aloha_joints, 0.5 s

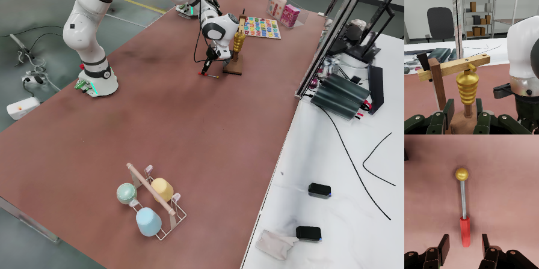R joints 32 37 8 -101 5 120 26, 417 -130 38, -30 -7 -95, 20 -98 1, 49. L joints -53 -1 -12 -141 108 131 -140, 386 68 279, 92 -22 -34, -23 -97 0, 36. Camera 848 -1136 859, -22 56 -80, 89 45 7
[-0.930, -0.018, -0.213, -2.464, 1.883, 2.281, -2.448, 0.40, 0.560, 0.646, 0.139, -1.764, 0.082, 2.093, 0.449, 0.55]

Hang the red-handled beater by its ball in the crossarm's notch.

[-0.930, -0.018, -0.213, -2.464, 1.883, 2.281, -2.448, 0.40, 0.562, 0.665, 0.139, -1.787, 0.081, 2.153, 0.440, 0.56]
